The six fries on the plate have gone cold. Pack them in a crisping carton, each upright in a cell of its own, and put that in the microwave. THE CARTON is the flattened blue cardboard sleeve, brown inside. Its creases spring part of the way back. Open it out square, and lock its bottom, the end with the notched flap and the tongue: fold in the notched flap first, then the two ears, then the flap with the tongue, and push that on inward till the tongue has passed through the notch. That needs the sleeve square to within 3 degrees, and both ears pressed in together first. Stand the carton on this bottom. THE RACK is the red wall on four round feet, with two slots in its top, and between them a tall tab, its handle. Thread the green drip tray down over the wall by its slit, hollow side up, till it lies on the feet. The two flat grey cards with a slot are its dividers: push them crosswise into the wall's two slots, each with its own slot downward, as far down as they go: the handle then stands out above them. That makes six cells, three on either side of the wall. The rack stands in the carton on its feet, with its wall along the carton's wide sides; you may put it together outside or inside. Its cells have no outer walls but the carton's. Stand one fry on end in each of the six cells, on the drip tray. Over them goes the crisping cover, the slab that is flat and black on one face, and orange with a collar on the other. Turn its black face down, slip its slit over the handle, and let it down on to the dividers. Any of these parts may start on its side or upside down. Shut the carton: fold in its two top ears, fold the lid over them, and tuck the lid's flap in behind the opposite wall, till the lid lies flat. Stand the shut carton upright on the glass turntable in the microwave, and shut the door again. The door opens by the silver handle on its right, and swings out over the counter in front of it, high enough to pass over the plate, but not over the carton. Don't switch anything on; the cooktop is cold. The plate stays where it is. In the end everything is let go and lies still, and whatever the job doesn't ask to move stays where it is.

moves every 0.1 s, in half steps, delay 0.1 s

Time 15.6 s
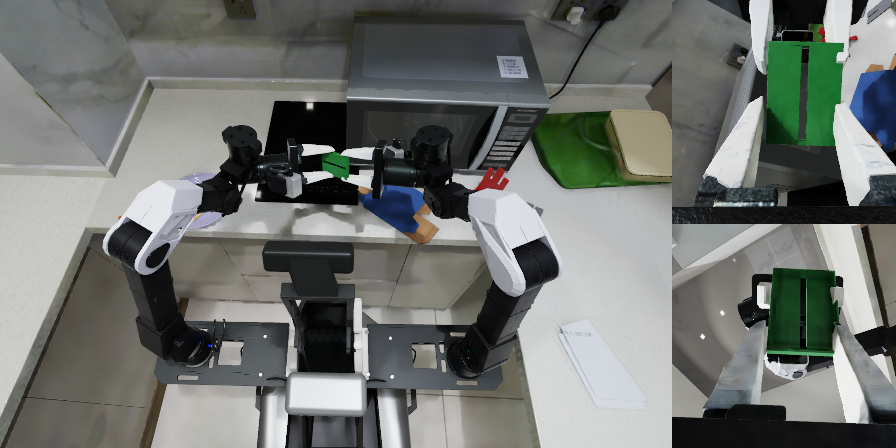C560 R500650371403512523499587451050 L495653375597512519498588453050

R500502500500500500491
R500502500500500500491
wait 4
L500500500500500500528
L500500500500500500528
L500500500500500500518
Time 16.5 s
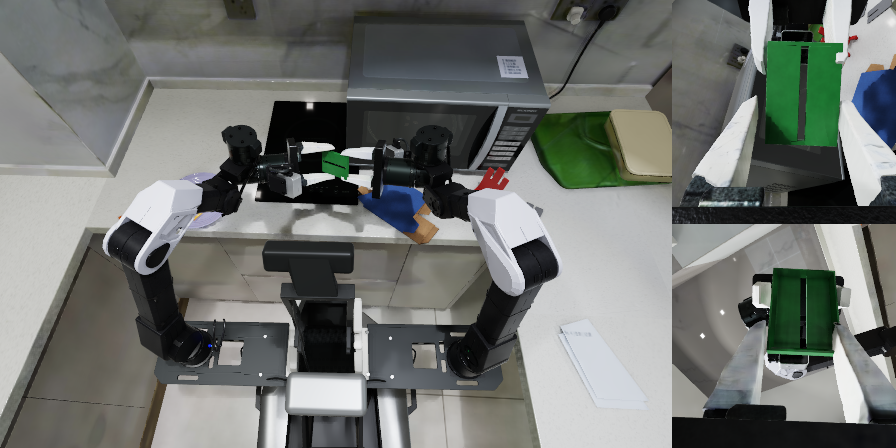C560 R500650371403512523499587452050 L495653375597512519498588453059

hold
hold
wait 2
L479498496
L461496493
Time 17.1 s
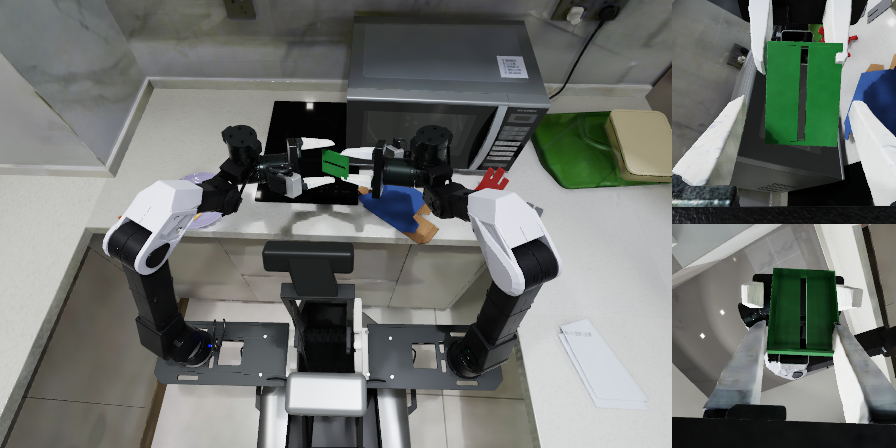C560 R500650371403512523499588452050 L494652374597512519498588453077

L455496494
L473498498
L478500499
L477500497
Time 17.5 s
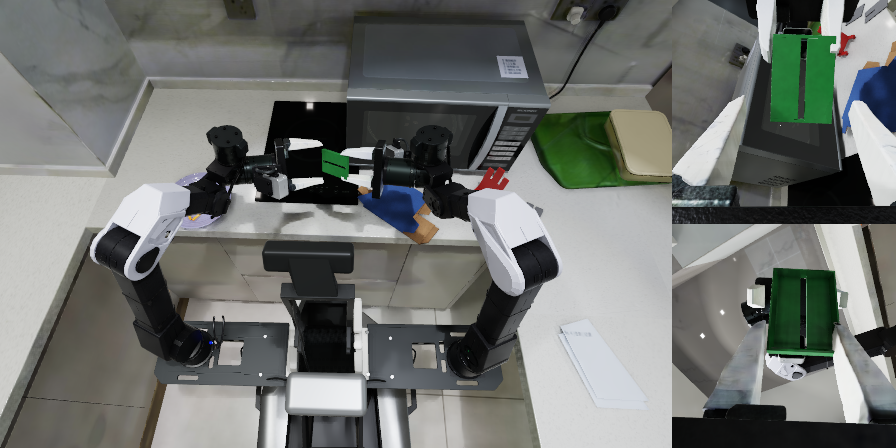C560 R500650371403512523499588452050 L488651373598512519498588453077

L476500498
L480500498
L483502499
L483502499
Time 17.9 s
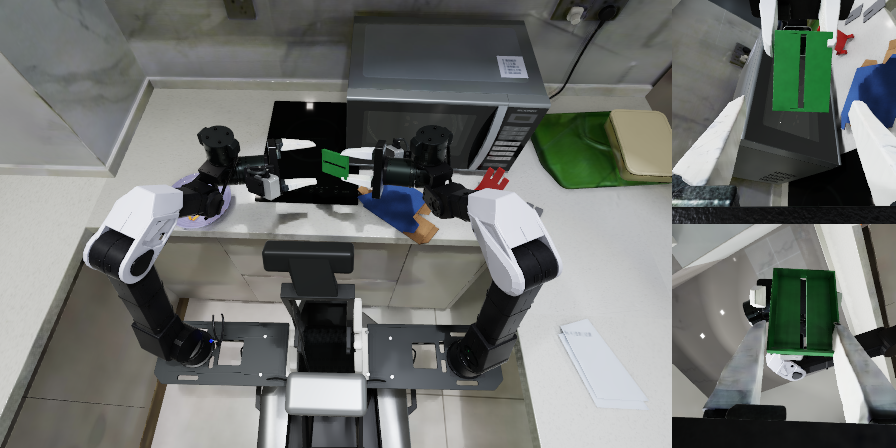C560 R500650371403512523499587452050 L485651372598512519498588453077

L483502499
L483500499
L490500499
L496502500
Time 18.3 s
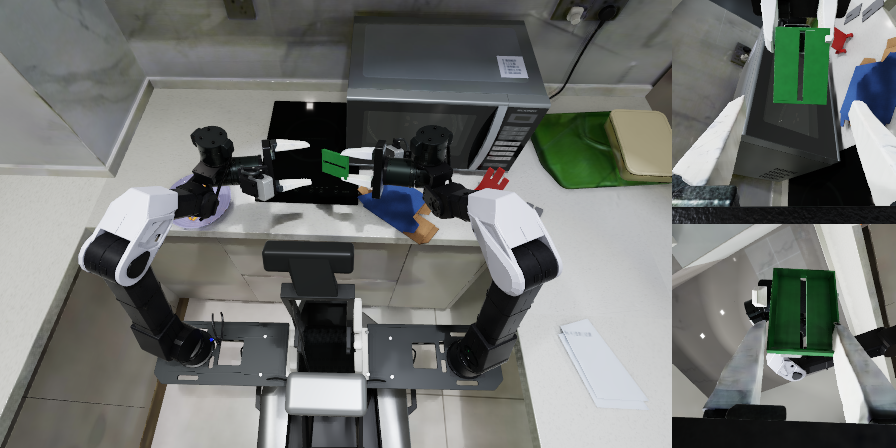C560 R500650371403512523499587452050 L482650372598512519499588453077

L498504501
L498504501
L498504501
L498504501
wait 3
R528508504511498491490
R557516506523496484490
R557508510518500487490
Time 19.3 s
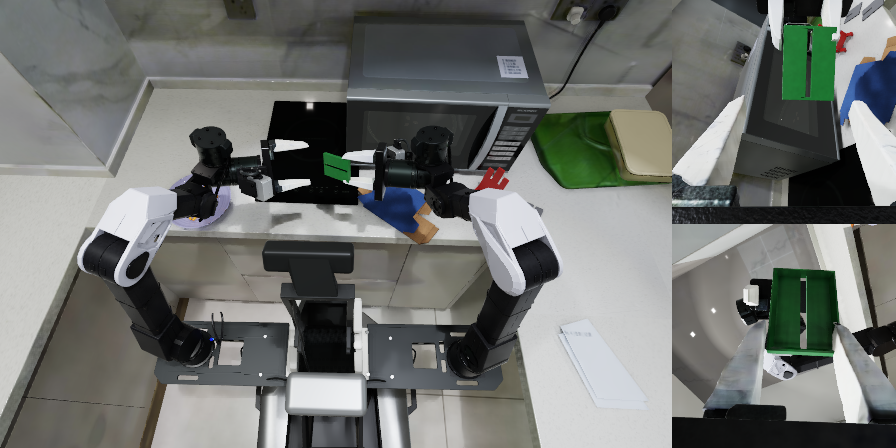C560 R503653370404516521505590456050 L482651372597512519499588453077

R561502512519500489490
R567506511526498485490
R558506512519502489490
R558504512519500489490
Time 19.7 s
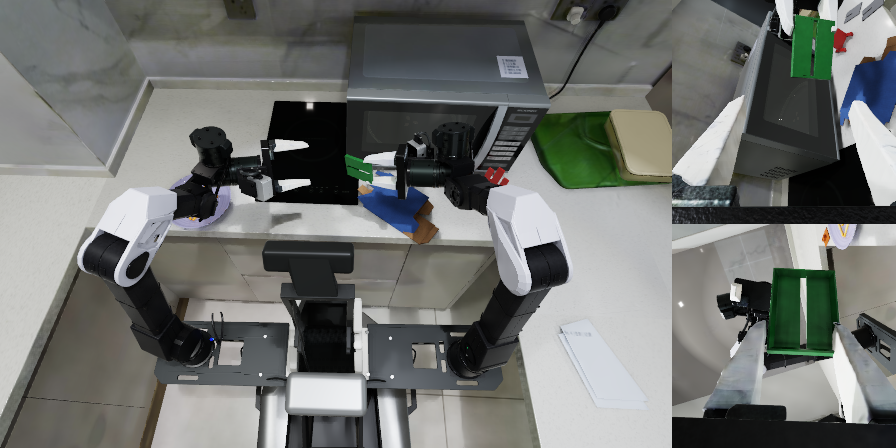C560 R515656372405522523515594470050 L482651372597512519498588453077

R566508509525498483490
R559506514518502487490
R559508514516500488490
R567514511523496484490
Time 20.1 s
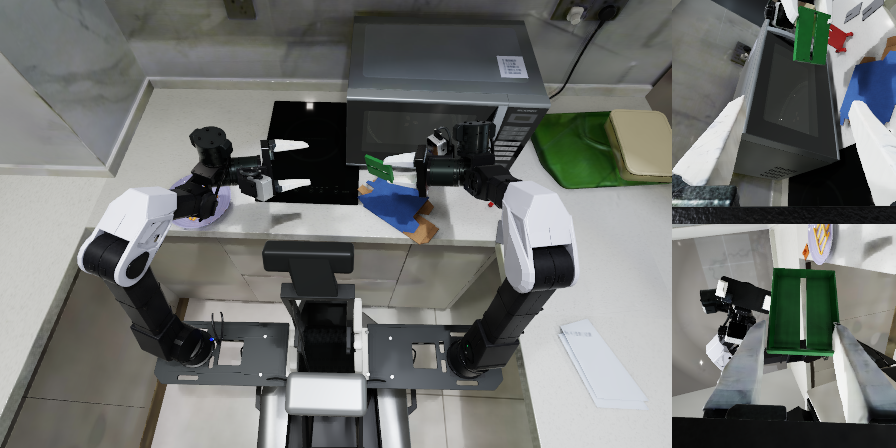C560 R526658373407529525526596485050 L481651372597512519499588453077

R558512515516500488490
R560512515514502489490
R567516514523498484490
R559512514516502488490
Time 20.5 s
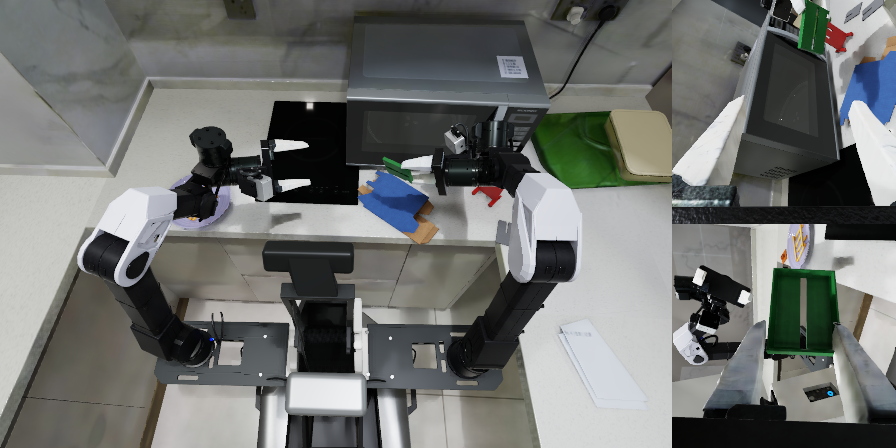C560 R537661374410535527536593502050 L481651372597512519499588453077

R559514514516502488490
R568518513523498484490
R559516514516502488490
R560518515515502486490
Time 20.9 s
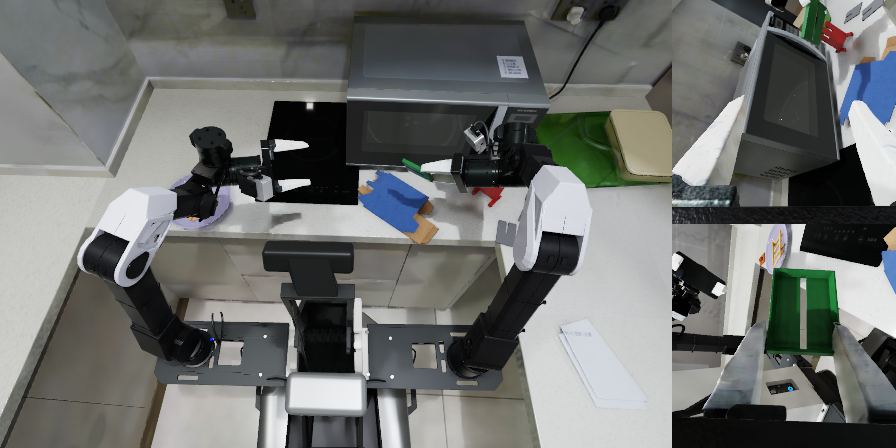C560 R549664376413539531545588516050 L481651372597512519499588453077

R568518513522498482490
R559514514516500488490
R562518514516502488490
R568520513523500484490
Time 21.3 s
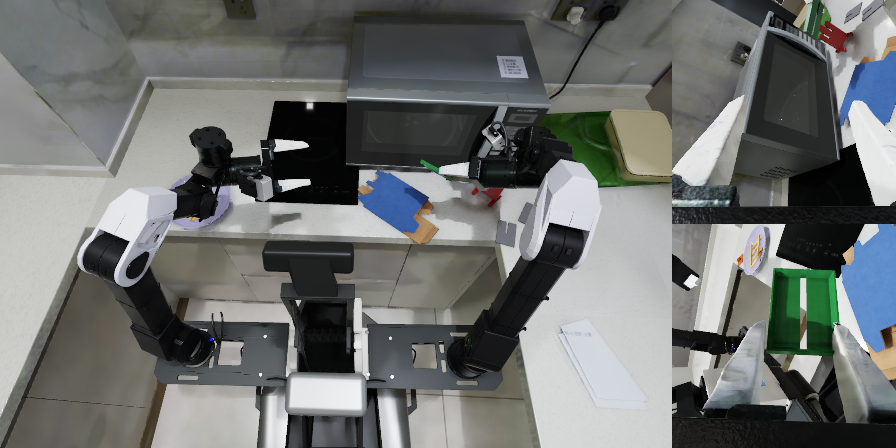C560 R559667377417543535553580527050 L481651372597512519498588453077

R560516511516502488490
R561516512516500488490
R568518513523498484490
R561518512518502487490
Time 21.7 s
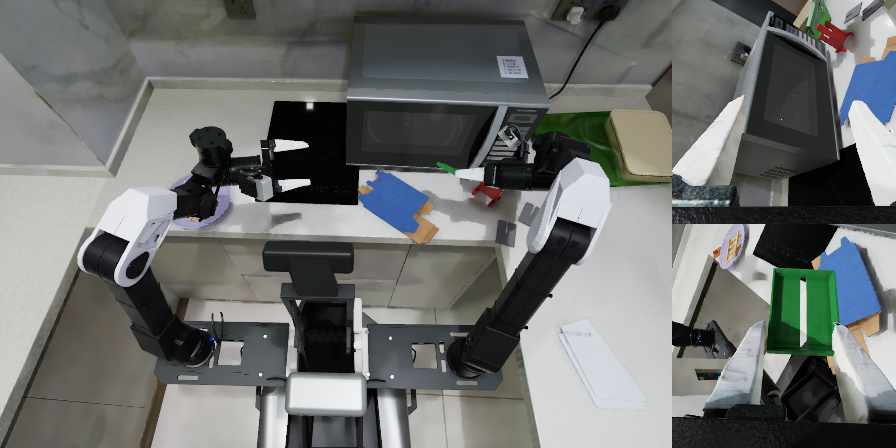C560 R571670379421546541561567543050 L481651372597512519498588453077

R562520510516502488490
R569518510522498482490
R560516511518500487490
R563518511518500487490
